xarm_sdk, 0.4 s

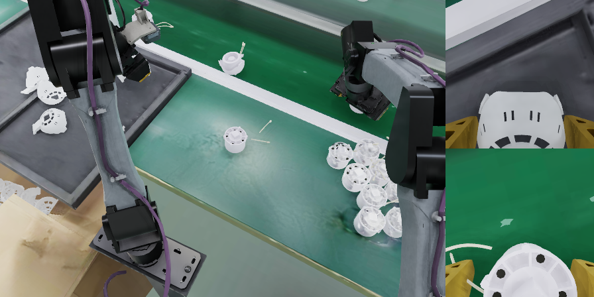R 531 -43 17, 46 -18 -87, -35 -94 1, 72. L 371 484 54, 34 -16 -93, -46 -89 -2, 61. Camera -133 8 698, 49 24 -84, 43 -90 0
right.set_servo_cartesian([531.1, -42.7, 16.6, 179.3, -29.6, -20.4])
right.set_gripper_position(658)
left.set_servo_cartesian([371.0, 483.5, 53.6, -179.0, -22.2, -28.0])
left.set_gripper_position(561)

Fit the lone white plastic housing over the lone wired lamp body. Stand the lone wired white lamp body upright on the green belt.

right.set_servo_cartesian([527.7, -43.9, 35.5, 179.6, -30.4, -20.7])
right.set_gripper_position(661)
left.set_servo_cartesian([356.3, 451.7, 106.2, -179.8, -18.3, -27.5])
left.set_gripper_position(506)
